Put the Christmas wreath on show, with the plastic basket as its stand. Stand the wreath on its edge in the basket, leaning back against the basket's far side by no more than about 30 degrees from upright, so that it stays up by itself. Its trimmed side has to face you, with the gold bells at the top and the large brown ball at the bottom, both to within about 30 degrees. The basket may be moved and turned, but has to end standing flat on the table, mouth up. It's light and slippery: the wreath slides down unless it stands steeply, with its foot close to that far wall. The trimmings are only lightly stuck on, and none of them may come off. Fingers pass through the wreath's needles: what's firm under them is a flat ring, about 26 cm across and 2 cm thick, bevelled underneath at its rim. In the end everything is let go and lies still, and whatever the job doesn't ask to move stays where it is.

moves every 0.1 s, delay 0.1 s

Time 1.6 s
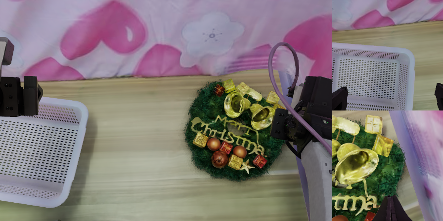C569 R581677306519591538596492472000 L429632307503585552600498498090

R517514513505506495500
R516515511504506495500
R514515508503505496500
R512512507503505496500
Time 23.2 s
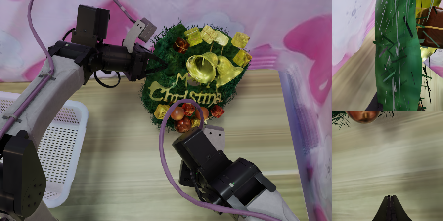C569 R519675281485593533597521487000 L501656338590540515537445425011

R470491516507506503500 L493436499527509489490
R468490516507506504500 L492437497527509490490
R459491517506504504500 L491435497528510490490
R467491515506503503500 L493436497526509490490
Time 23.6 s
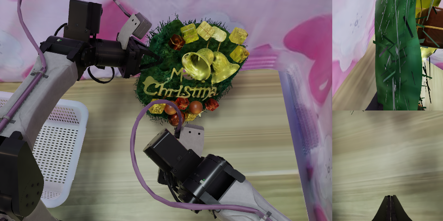C569 R508675281483593533597522487000 L498652339590539517535455418011

R467491516505504503500 L493436496526509490490
R465491516505504503500 L492438494526509491490
R457493517504503504500 L490436494527509491490
R467494515504503503500 L492438494525508491490
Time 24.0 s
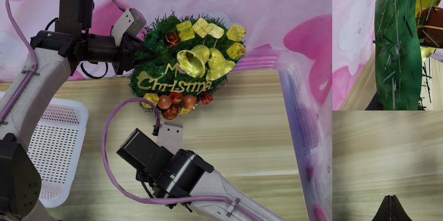C569 R496675283481593532596524486000 L495648341590539518532465412012

R467494515504503503500 L491438493525508491490
R464493515503502504500 L491438492525508491490
R456494516503501504500 L490437491526509492490
R466495513503501503500 L492440492523508491490
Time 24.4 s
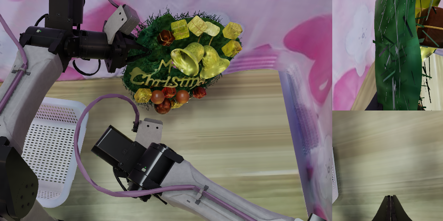C569 R485676285479593532596526486000 L491645341590539519531474408012

R466496512502501504500 L492439490523508492490
R463495512501501504500 L491440489523508492490
R455496514500501504500 L489439488524508492490
R465497510500501503500 L492441489523508491490
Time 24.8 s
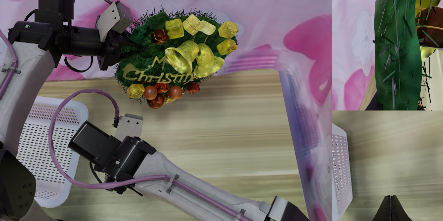C569 R474676288477592531595529486000 L488641341590539520529483406012

R467499508499501503500 L492441488522508492490
R466499509499501503500 L492441487522508492490
R457499512499500503500 L490440486522508492490
R467500508 L491444487520507492490
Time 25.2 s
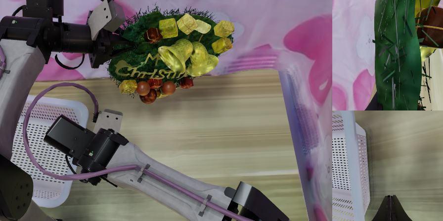C569 R461676291473592529594532486000 L485637340590539521527491404012

R470502506499500501500 L491444485520506492490
R471501507499500501500 L492444484520507492490
R467500509499500502500 L492443484520507492490
R469502508 L493443485519507492490
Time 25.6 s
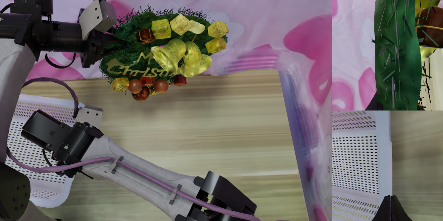C569 R450677293470591528593535486000 L481634339589540522525497403012

R483502503 L496448486517506491490
R487501502 L497450485516506491490
R489501502499501499500 L497451485515506491490
R486500505 L497450486516505491490
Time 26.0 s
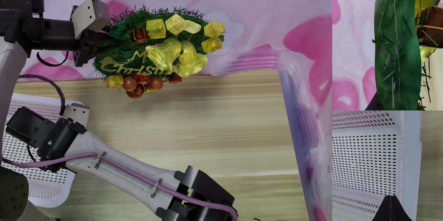C569 R443678294469591527592536486000 L479632338589541522524500403012

R488502504 L497449487516505491490
R491503502 L498451487516505491490
R492503501 L499451486515505491490
R492502502500500499500 L499451487515505491490
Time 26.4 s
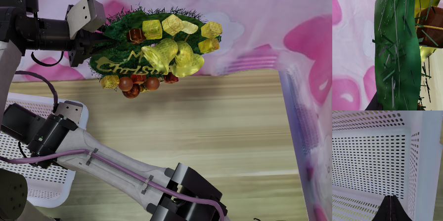C569 R439678296468591526592536485000 L477630337588541522524502403012

R492502503 L499451487515505491490
R493502502 L499451488515505491490
R496502502 L500454488515505491490
R499502501 L502456489514505490490
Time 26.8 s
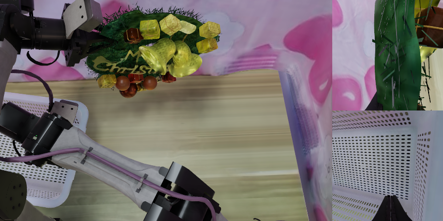C569 R436678296468591525592537485000 L476628337588541523523504403012

L503458489514505490490
L503458490513505490490
L503458490513505490490
L503460491513504491490
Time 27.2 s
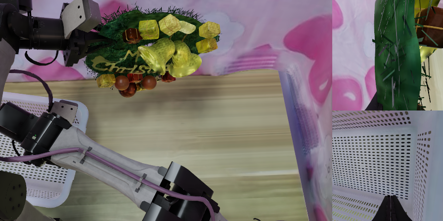C569 R436678296468591525592536485000 L475627336589540523523505403012

L504468492510504492490
L504479495507504494490
L503492499502503495490
R501499502 L501502503
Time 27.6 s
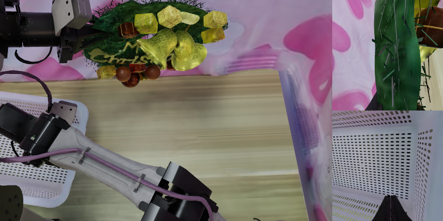C569 R436678296469592525592536485000 L476616333592532524520515403012

L500506504
L500508504
L500509503497499501490
L500509503497499501490
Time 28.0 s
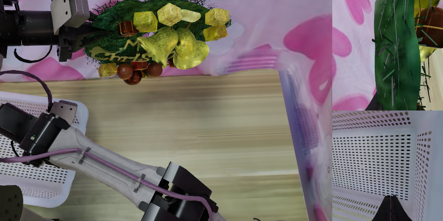C569 R436678296469592526592535485000 L476615333592530524519517403012

L500509503497499501490
L500509503497499501490
L500507503497499501490
L500505502
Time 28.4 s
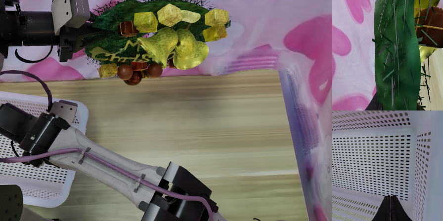C569 R436678296469592526592535485000 L476616334592530523519516403012

L500503501
hold
hold
hold
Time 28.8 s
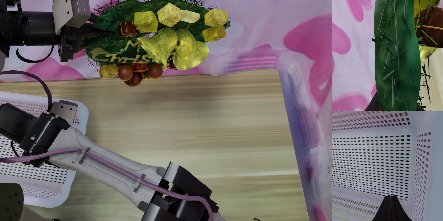C569 R436678296469592526592535485000 L476617334592530523520514403012

R499512499
R499524499
R500535499
R500539499
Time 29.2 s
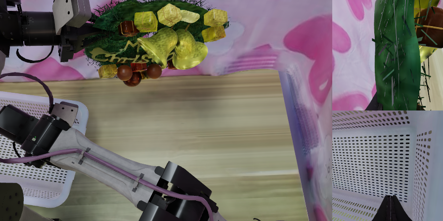C569 R436682296470592525593534485000 L476617334592531524520514403012

R503526500502499503500
R506514500502499504500
R516502502505500503500
R522486505509500503500
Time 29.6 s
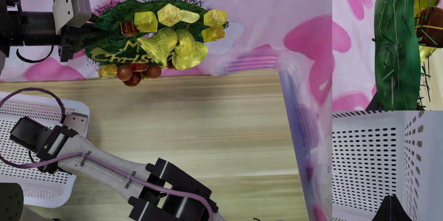C569 R440695294474593524594531484000 L476617334592531524520514403012

R532479508512500502500
R538479510514500501500
R533484511513499500500
R536487513512499499500 L501499500500501499490
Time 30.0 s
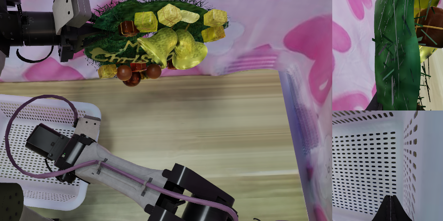C569 R449694293474592530594531487000 L476617334592531524520514403012

R538488513512499499500 L503499502
R545490511512499498500 L505498503501502498490
R548490511512499497500 L506499504501502497490
R548490511511498497500 L507500505501502497490
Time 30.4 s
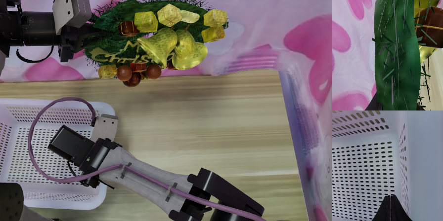C569 R463692295476589539595530490000 L476617334592531524520514403012

R545490510511497497500 L508500506501503496490
R546491509509496497500 L509502506500503496490
R546491508508496497500 L509503506500503495490
R545492507507496497500 L509504506500503495490
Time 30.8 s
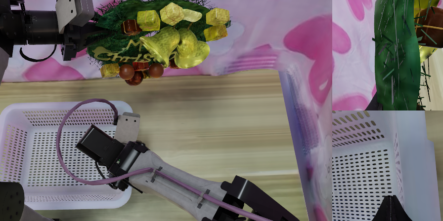C569 R475691297478587544596527493000 L478618335592531524520514403012

R546493506506495497500 L510503505500503495490
R546495505505495497500 L510501505500503494490
R545496503504494497500 L510501504500503494490
R544497502503493498500 L510502504500503494490
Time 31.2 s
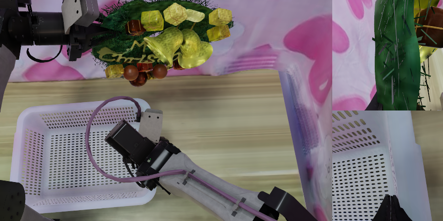C569 R492690300481586548597524495000 L479621337593529523520511403012

R543498500502492498500 L510502503500503494490
R541498499501492498500 L510500503501503494490
R541499498501492498500 L510500503501503494490
R541500497500491498500 L510499502501503494490
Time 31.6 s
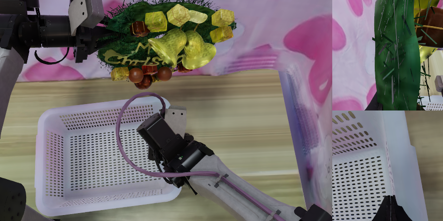C569 R505690302483586549598521497000 L481624338594528522521507402012

R540501496500491498500 L510499502501503494490
R541501496500491498500 L510499501501503494490
R540502495500490498500 L510498501501503494490
R539503494500490497500 L509498501501503494490
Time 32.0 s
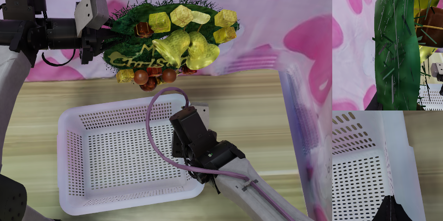C569 R519689304484586549598519500000 L483627339594526521521504402012

R539504493499491497500 L509497501502502495490
R539504492499491497500 L509498502502502495490
R539504493499492498500 L509498502501502495490
R539504492499492498500 L509497502502502495490
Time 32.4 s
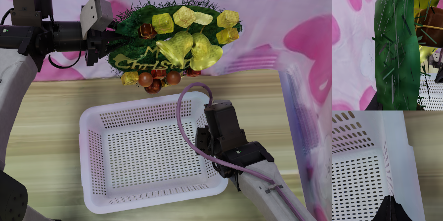C569 R535689305486586549599515501000 L485630339595524520521500402012

R538504493499492498500 L509497502502502494490
R536504493500492498500 L509498502501502494490
R536503493500492498500 L509497502501502495490
R536503494500492498500 L509495502502502495490
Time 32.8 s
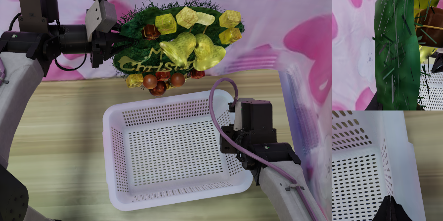C569 R550689306489587548599512501000 L487633340595522520522496402012

R534503495500492498500 L508496503502502495490
R534502497501492498500 L509500503501502495490
R535500500502492498500 L509500504500501495490
R524496503503492499500 L509499503501502495490
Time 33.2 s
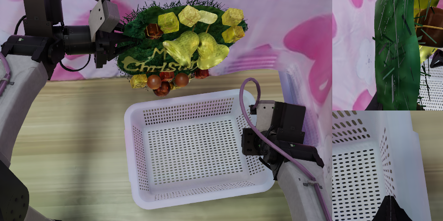C569 R563691304492588546600509501000 L488634341596520520522494403012

R517495504503492499500 L509499503501502495490
R512495504503492500500 L510500504500502495490
R502482503503493501500 L512501503500502495490
R495467502503495501500 L513502502499502495490
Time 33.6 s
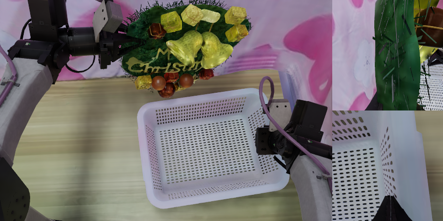C569 R570691305492589545600507504000 L490635341596518520522491403012

R489468502504496502500 L510501502500502495490
R486463495508495502514 L509499501500502496490
R484464486510495503514 L509498500501502496490
R483461483511494504511 L510499499501502496490
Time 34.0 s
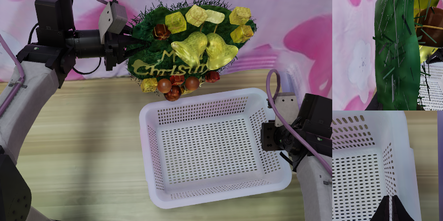C569 R570682305493587549600505506008 L493636341597515519521486403012

R480458482513493504516 L512499496500503496490
R478460481513493504516 L512497494500503496490
R477461482514493504509 L512494494501503495490
R474461482515492504521 L513493491501503495490
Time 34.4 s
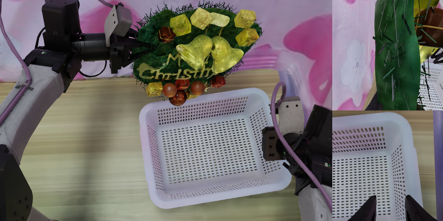C569 R565668299490579560599504510029 L496638339598513516519481404012

R471462481515492504521 L513491489502503495490
R470464481515492504511 L513488488503503495490
R469464481515492504521 L514483484504504495490
R468464481515492505521 L515479481504504495490
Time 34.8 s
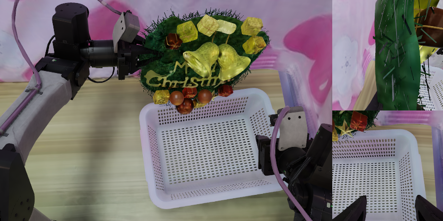C569 R561658293488571569599503514053 L500641336598512513516476404012

R468466482515492505511 L515478478503505495490
R475474487512494505500 L512478481504504495490
R478480490509494505521 L509479484505503495490
R481481491508495504521 L507480487505502495490
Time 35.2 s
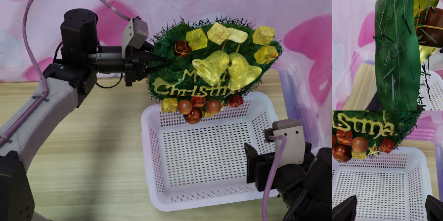C569 R554649288483561577598502520073 L505640331599509508511472405012

R482479491509495504512 L507480487506502496490
R484479491510496503500 L508479487507502496490
R487483493509497503500 L507479488507502496490
R487485494507497503500 L505480490507501496490
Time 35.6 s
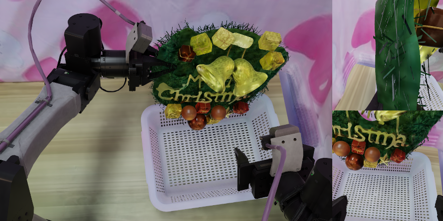C569 R550645285480557580597503523089 L507640328600508506508470405012

R490486495507498502500 L504481492507501496490
R492486496507498501500 L503481493507500496490
R493486495507499501500 L504481493507500497490
R494486496507499501500 L503481493507500497490
